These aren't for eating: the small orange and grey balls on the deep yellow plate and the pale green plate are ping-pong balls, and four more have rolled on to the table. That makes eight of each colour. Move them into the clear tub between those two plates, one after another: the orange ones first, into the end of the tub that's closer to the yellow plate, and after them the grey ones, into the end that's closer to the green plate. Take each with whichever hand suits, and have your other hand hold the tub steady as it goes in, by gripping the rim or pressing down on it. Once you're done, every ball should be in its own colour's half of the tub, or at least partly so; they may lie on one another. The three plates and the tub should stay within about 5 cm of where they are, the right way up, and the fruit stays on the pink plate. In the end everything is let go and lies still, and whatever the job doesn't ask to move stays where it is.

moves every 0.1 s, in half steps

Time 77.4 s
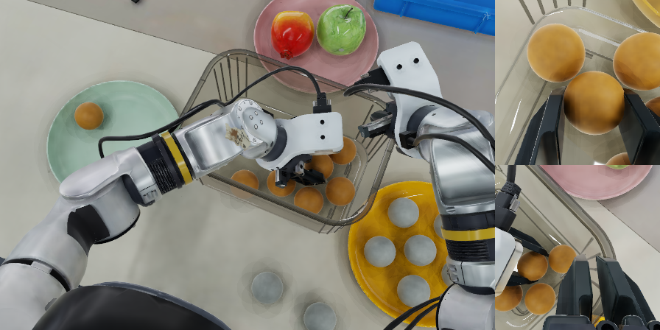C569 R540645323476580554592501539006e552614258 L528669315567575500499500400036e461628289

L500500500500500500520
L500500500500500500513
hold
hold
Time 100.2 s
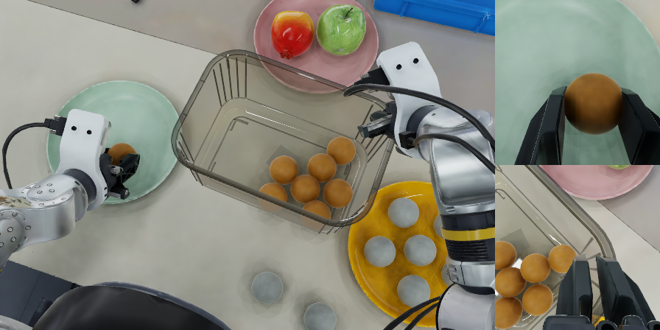C569 R540645323476580554592502539006e552614258 L458664320529568567595489470033e417636257

L525450563508532499490
L538424576509540501490
L546420569504540501490
L554416554500540500490
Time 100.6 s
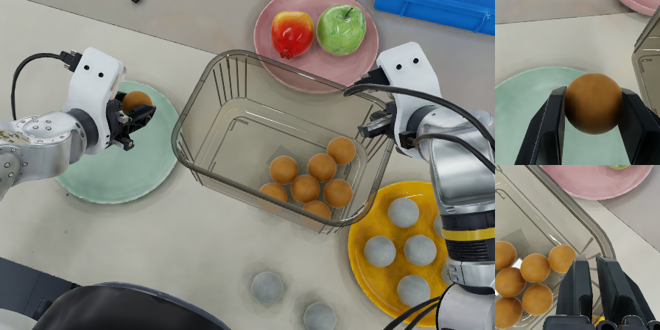C569 R540645323476580554592502539006e552614258 L466649333545563563585493447033e419628272

L561416539496538501490
L576426519492536503490
L590434506491534503490
L586468492487528504490
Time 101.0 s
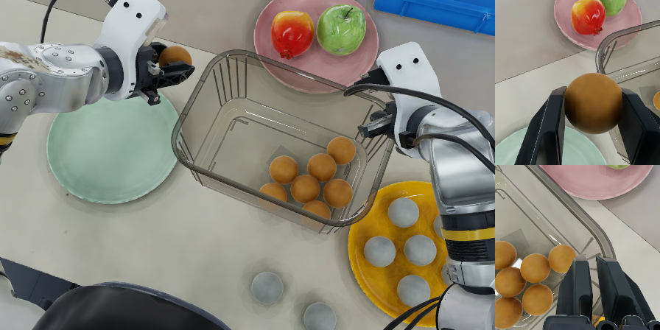C569 R540645323476580554592502539006e552614258 L482634338558564550570493429033e428618287

L577496483485520507490
L570510481486516509490
L547502491493510504490
L541514491494506506490e526486515
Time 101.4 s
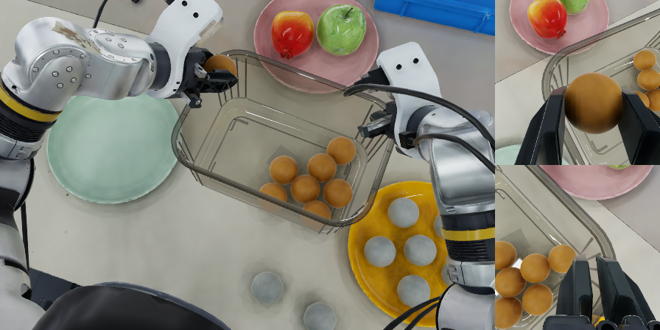C569 R540645323476580554592502539006e552614258 L494635334560570539562490422033e437616292

L549528488492506507490e529492511
L567534480489508506490
L549524488492506503490
L539530489492502503490
